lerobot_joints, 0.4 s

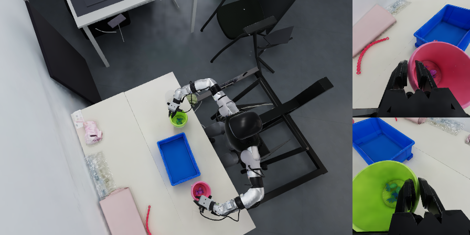R joints -39 -88 58 21 70 -9 44, 298 -274 133, 57 55 -62, 71 -70 4, 16. L joints -51 87 -63 18 -66 -3 -40, 339 249 153, 61 -52 -60, -71 -69 -13, 16. Camera 412 123 1427, -11 -28 -95, -94 35 0
{"right_j1.pos": -38.7, "right_j2.pos": -87.6, "right_j3.pos": 58.0, "right_j4.pos": 21.5, "right_j5.pos": 69.5, "right_j6.pos": -8.6, "right_j7.pos": 43.8, "right_grip.pos": 20, "left_j1.pos": -50.5, "left_j2.pos": 86.9, "left_j3.pos": -62.6, "left_j4.pos": 18.3, "left_j5.pos": -66.5, "left_j6.pos": -3.1, "left_j7.pos": -39.7, "left_grip.pos": 19}

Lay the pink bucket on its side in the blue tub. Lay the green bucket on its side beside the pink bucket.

{"right_j1.pos": -38.7, "right_j2.pos": -87.6, "right_j3.pos": 58.0, "right_j4.pos": 21.5, "right_j5.pos": 69.5, "right_j6.pos": -8.6, "right_j7.pos": 43.8, "right_grip.pos": 0, "left_j1.pos": -55.6, "left_j2.pos": 95.4, "left_j3.pos": -59.0, "left_j4.pos": -4.8, "left_j5.pos": -49.6, "left_j6.pos": -8.1, "left_j7.pos": -25.3, "left_grip.pos": 0}
